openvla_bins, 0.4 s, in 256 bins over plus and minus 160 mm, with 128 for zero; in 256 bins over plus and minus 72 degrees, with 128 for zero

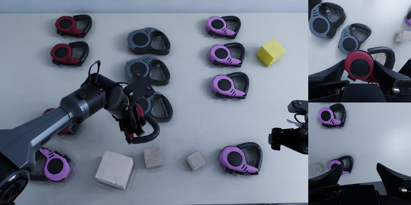R 364 102 749, -1 15 99, 100 9 -1, 98. L -65 36 788, 18 27 94, 57 75 -33, 75. Camera 851, 2 -40 -92

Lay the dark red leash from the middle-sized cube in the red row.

128 128 128 128 128 128 255 56 83 159 129 113 89 89
